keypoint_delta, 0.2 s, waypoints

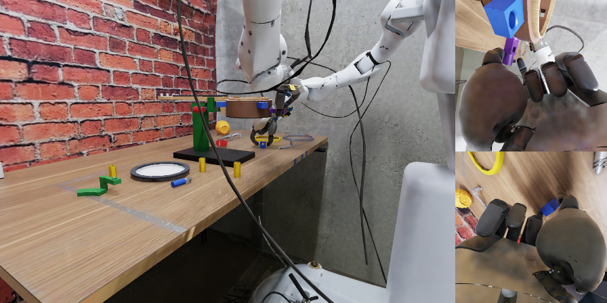R 162 219 1158, 22 86 46, 90 0 -43, 40, tips -68 -139 230, -63 -187 229, -30 -140 134, -6 -137 139, 10 -146 127. L 171 47 845, -24 62 75, 56 -54 63, 30, tips -60 150 218, -58 190 219, -28 153 120, -7 157 116, 12 161 110. Camera 242, 0 22 98, 100 0 0

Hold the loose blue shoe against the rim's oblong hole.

R500500499496501500504501495t500500500i500500500m500500500 L500500500503498503498502497t500500500i500500500m500500500r500500500
